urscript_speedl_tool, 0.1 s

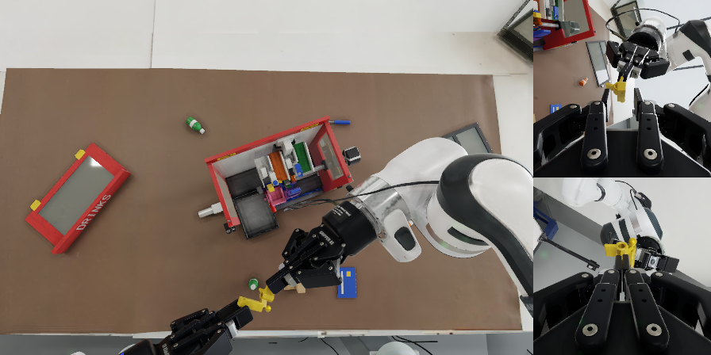R 23 459 -94, -81 2 -59, 29 -86 -42, 3. L -31 440 -131, 83 37 43, 43 -90 -5, 30. Camera 890, 2 99 14, 100 -2 0

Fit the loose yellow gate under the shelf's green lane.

speedl(in_tool([0.000, 0.000, 0.000, 0.00, 0.00, 0.00]), a=5) # right
rq_move(255) # right
speedl(in_tool([0.000, 0.000, 0.000, 0.00, 0.00, 0.00]), a=5) # left
rq_move(168) # left
